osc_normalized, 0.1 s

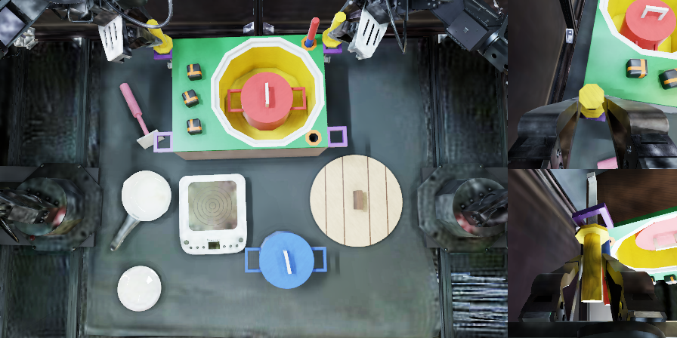R 350 -155 192, 21 57 -79, -93 36 1, 21. L 338 203 190, 10 -60 -79, -98 -18 1, 19. Camera -1 0 851, 11 1 -99, 0 -100 -1

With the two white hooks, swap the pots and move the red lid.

[0.000, 0.002, 0.018, 0.000, 0.001, -0.052, 1.00, 0.000, -0.002, 0.019, 0.000, -0.002, 0.044, 1.00]
